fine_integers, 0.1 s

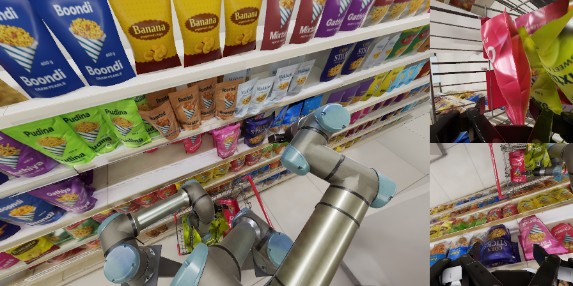R 373 -366 425, 48 0 -87, -1 100 0, 87. L 381 -143 -472, 16 -72 -67, -5 68 -74, 76. Camera -61 -57 972, 63 -3 -77, -7 -100 -2
37323,-36649,42489,-102,26356,2,8735,38064,-14344,-47183,-1611,27612,-12061,7577

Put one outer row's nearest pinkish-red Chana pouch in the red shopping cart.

37324,-36649,42489,-102,26356,3,8737,37536,-11871,-44073,-1603,27596,-12049,8718
